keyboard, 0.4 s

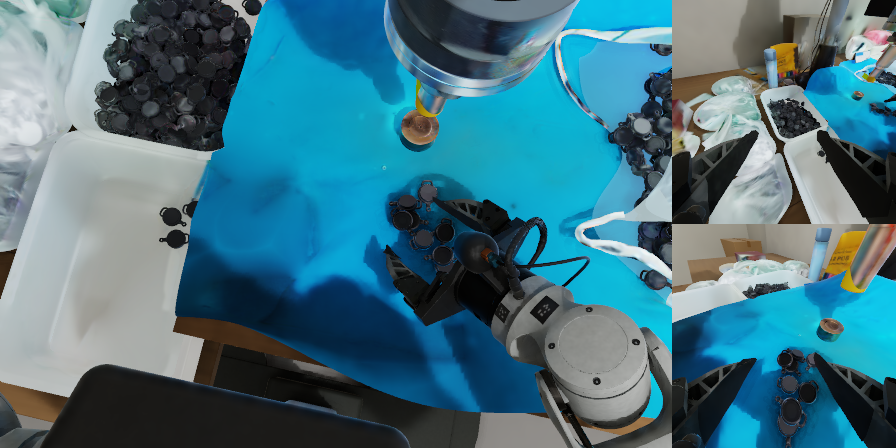R 91 694 159, -53 59 62, 75 -2 66, 82. L -399 523 231, 47 59 66, 82 -2 -57, 82. Camera 740, 0 97 23, 100 0 0

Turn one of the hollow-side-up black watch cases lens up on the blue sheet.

R> a3 f9 w4 k1 e3 j2 x47
